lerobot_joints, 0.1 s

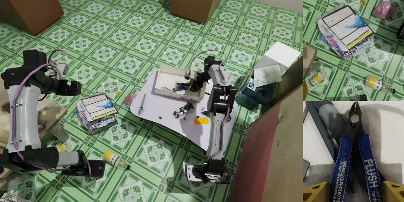R joints -4 150 134 -67 -30 -81, 529 -264 33, 13 49 -86, 98 -20 3, 51. L joints 12 77 97 -83 6 11, 274 351 310, 45 -2 -89, -2 -100 1, 94. Camera -127 -47 896, 52 3 -85, 5 -100 -1
{"right_j1.pos": -3.6, "right_j2.pos": 149.7, "right_j3.pos": 133.7, "right_j4.pos": -67.5, "right_j5.pos": -29.7, "right_j6.pos": -81.2, "right_grip.pos": 54, "left_j1.pos": 12.3, "left_j2.pos": 77.0, "left_j3.pos": 96.6, "left_j4.pos": -83.5, "left_j5.pos": 6.2, "left_j6.pos": 11.5, "left_grip.pos": 100}

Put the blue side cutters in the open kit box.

{"right_j1.pos": -3.6, "right_j2.pos": 150.0, "right_j3.pos": 133.9, "right_j4.pos": -67.5, "right_j5.pos": -29.7, "right_j6.pos": -81.1, "right_grip.pos": 11, "left_j1.pos": 12.3, "left_j2.pos": 77.0, "left_j3.pos": 96.6, "left_j4.pos": -83.5, "left_j5.pos": 6.2, "left_j6.pos": 11.5, "left_grip.pos": 100}
